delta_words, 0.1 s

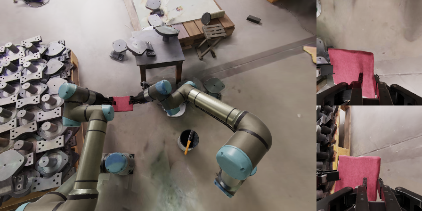R -186 841 397, -68 73 7, 72 66 19, 23. L -310 821 383, 35 91 22, -93 37 -2, 23. Camera 1107, -1 91 41, 100 2 0

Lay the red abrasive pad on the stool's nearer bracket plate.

R right 1 up 15 away 10 ccw 1 tipleft 1 open 1 L right 5 up 10 away 12 tipaway 0 close 1
